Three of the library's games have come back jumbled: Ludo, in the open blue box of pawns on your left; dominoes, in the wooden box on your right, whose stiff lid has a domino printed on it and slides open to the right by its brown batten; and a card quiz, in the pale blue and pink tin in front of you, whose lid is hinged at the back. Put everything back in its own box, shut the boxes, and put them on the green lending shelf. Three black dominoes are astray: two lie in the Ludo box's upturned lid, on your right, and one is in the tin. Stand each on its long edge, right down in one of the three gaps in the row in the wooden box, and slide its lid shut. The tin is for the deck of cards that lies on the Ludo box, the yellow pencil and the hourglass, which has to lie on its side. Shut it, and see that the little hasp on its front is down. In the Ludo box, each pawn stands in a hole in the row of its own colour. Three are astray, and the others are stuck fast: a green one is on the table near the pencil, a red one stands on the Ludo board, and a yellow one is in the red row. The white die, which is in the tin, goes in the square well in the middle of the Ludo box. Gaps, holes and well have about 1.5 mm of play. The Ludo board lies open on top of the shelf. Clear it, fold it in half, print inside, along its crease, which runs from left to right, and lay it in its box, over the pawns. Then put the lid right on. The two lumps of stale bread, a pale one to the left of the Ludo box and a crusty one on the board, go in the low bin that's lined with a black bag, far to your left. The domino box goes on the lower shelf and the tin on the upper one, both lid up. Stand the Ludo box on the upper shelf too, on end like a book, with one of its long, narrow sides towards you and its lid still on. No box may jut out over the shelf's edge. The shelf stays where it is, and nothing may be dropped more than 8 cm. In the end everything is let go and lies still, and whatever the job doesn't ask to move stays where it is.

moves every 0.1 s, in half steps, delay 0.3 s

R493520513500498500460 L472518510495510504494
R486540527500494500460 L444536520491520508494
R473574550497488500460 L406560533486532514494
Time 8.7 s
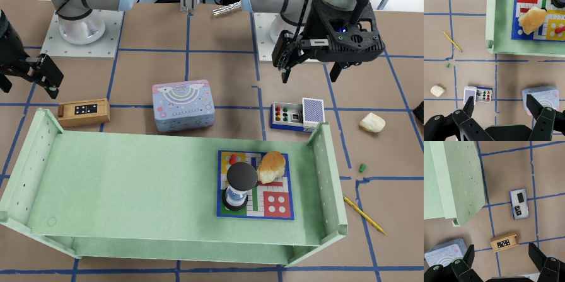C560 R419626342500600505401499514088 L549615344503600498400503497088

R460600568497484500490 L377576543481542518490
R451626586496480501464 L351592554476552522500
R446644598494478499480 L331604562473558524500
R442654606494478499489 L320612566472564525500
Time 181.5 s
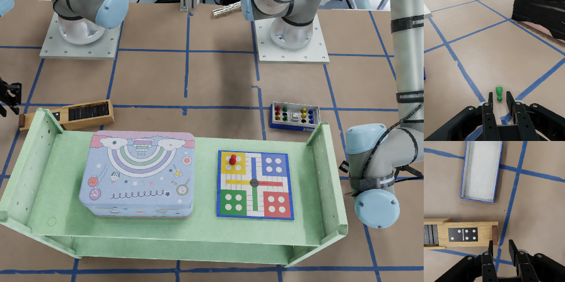C560 R371684371500600500402500478030 L615700339539571558583500444027

hold
L500500500500500500483
L500500500500500500492
L500498500500500500492
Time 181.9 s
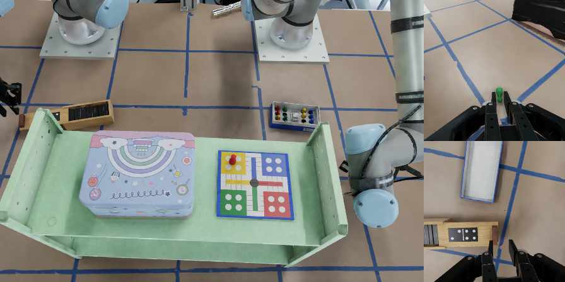C560 R371684371500600500402500478030 L616701339540571559583500444013

L500498500500500500492
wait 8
L499482498491498505492
L499464498485498510492
L499456498459500528492
L499452496434500543492
L498456494411500559492
L498458491396502569492
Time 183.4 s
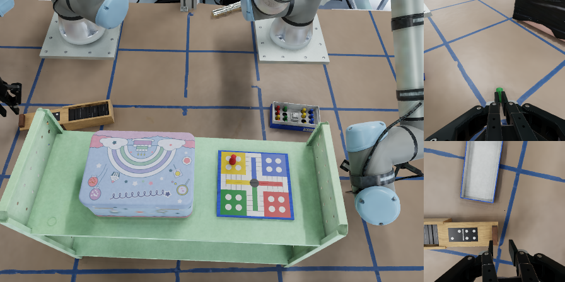C560 R371684371500600500402500478030 L615700340538573557583500444009

L497466490385502575492
L497470490380502577492
L498482488377502577492
L498492488374502576492
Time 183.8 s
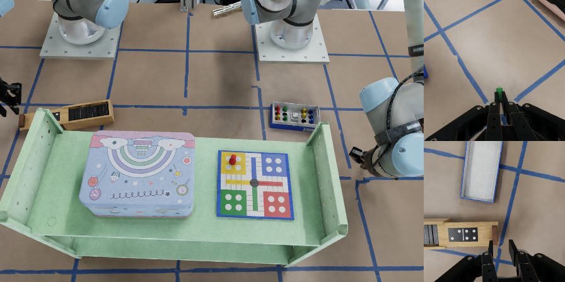C560 R371684371500600500402500478030 L615696340518593531584502445009

L500500490382500570492
L499504493389500567492
L501506494412500550492
L500512497433500538492
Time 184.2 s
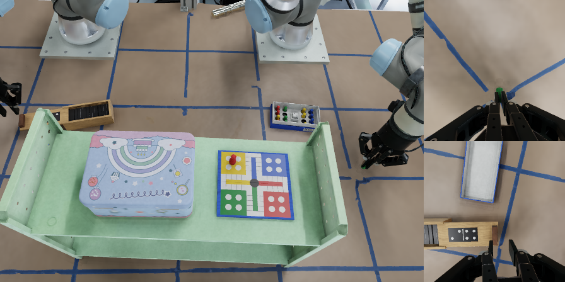C560 R371684371500600500402500478030 L615696339485597482583503444009

L502516499458500524492
L502522499476500515492
L502518499488500507492
L502512499494500502492
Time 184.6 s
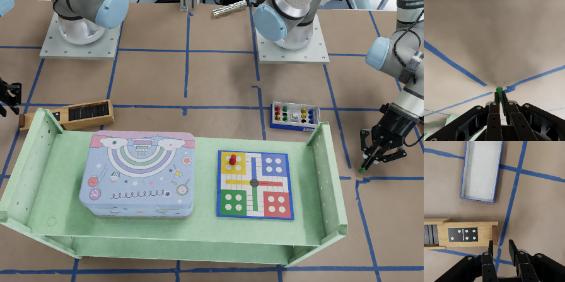C560 R371684371500600500402500478030 L615697338464577447583500444008

L502506499496500501514
L502502499498500501514
L502502499500500500514
L500502500500500500514
